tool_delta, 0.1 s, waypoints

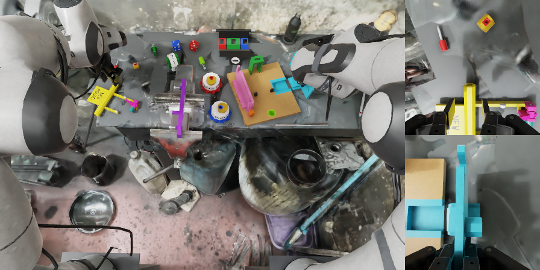R 374 872 577, -7 96 25, 96 0 27, 9. L -324 862 577, 1 100 0, 92 -1 -39, 41. Camera 922, 1 92 39, 100 -1 0

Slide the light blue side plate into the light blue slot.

R499496503501500499491 L500500500501501499499
